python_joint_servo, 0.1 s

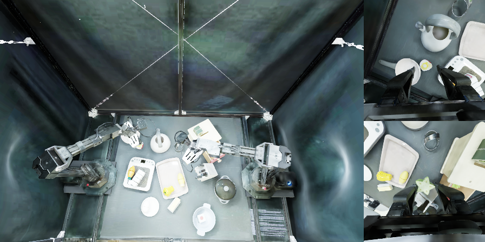R joints -15 6 8 0 68 27, 96 -73 145, 4 11 -99, 75 -66 -4, 44. L joints 45 -16 42 -8 45 20, 208 242 113, 16 -30 -94, -87 -50 1, 60. Camera -219 -10 1237, 44 0 -90, 2 -100 1
right.servo_j([-0.257, 0.110, 0.132, 0.000, 1.192, 0.479])
right.gripper.move(0.044)
left.servo_j([0.793, -0.277, 0.726, -0.134, 0.789, 0.344])
left.gripper.move(0.060)

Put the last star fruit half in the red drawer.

right.servo_j([-0.356, -0.001, 0.267, 0.066, 1.157, 0.430])
right.gripper.move(0.000)
left.servo_j([0.758, -0.249, 0.700, -0.061, 0.834, 0.171])
left.gripper.move(0.061)
